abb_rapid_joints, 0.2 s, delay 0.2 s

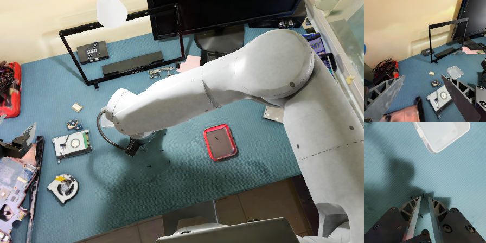R joints -3 -95 -34 -81 141 44 -39, 309 108 20, 0 0 -100, 81 -58 0, 15. L joints 138 -43 -134 -112 -39 27 -37, 360 401 177, 76 -30 -57, -38 -92 -3, 78. Camera 110 29 824, 29 -4 -96, -15 -99 0
T_ROB_R: MoveAbsJ [-3.3,-94.9,-34.0,-81.5,140.8,44.3,-39.0], vmax, fine, tool0;
T_ROB_R: g_MoveTo 14.6;
T_ROB_L: MoveAbsJ [138.4,-42.8,-133.6,-112.0,-38.8,26.9,-36.6], vmax, fine, tool0;
T_ROB_L: g_MoveTo 78.4;

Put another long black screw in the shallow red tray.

T_ROB_R: MoveAbsJ [-3.0,-96.5,-36.6,-80.4,140.8,42.9,-36.5], vmax, fine, tool0;
T_ROB_R: g_MoveTo 8.2;
